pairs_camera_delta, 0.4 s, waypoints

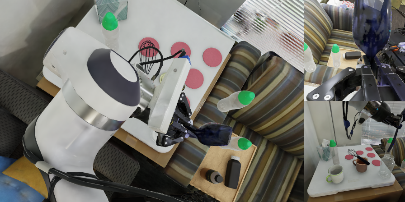R 96 74 510, 72 46 52, -35 89 -30, 10. Camera 852, 14 -17 -97

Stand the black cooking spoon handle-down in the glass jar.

position x=+10 y=+11 z=+8 rotation rx=+0.0 ry=+6.3 rz=+3.0 grip=-10
